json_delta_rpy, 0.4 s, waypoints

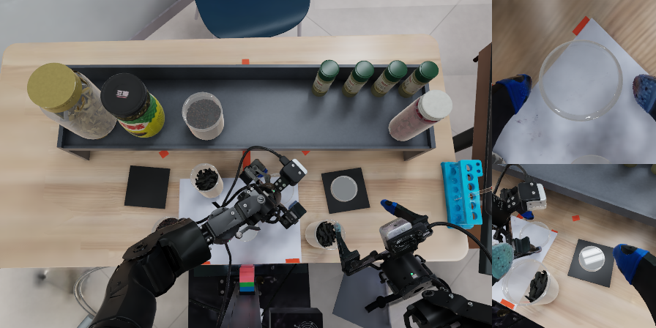R 185 -216 203, 80 34 -50, 40 -92 0, 94. L 262 -82 19, 28 -32 -91, -76 -65 0, 94. Camera 153 -7 848, 20 0 -98, -3 -100 -1

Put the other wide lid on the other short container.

{"right": {"position": {"x": 26.8, "y": 64.3, "z": -41.9}, "rotation": {"roll": -6.6, "pitch": 10.7, "yaw": 11.6}, "grip": 1.00}, "left": {"position": {"x": -81.3, "y": 59.7, "z": 68.7}, "rotation": {"roll": -10.9, "pitch": -12.2, "yaw": 3.3}, "grip": 1.00}}
